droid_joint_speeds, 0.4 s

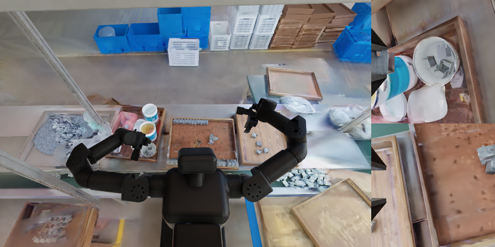R joints -121 -57 137 -89 -41 31 66, 463 -378 217, -11 16 -98, 96 -24 -15, 39. L joints -125 84 -134 -126 -65 -46 -42, 386 326 191, 46 -1 -89, 25 96 11, 31. Camera -198 20 1274, 56 3 -83, 1 -100 -2

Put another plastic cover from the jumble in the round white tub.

[0.00, 0.00, 0.00, 0.00, 0.00, 0.00, 0.00, 0.64, 0.11, -0.04, -0.07, 0.06, -0.18, 0.10, 0.20, 0.81]
